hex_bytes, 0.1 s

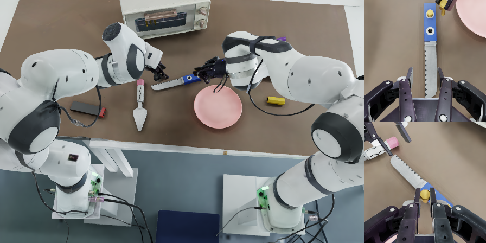R 79 1020 641, -71 64 28, 45 11 89, 15. L -54 1031 641, 43 89 13, 27 1 -96, 43. Camera 1111, 2 92 38, 100 -2 0

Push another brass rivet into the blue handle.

7F17FA83C7F882D7B1FFF800800800800800800803
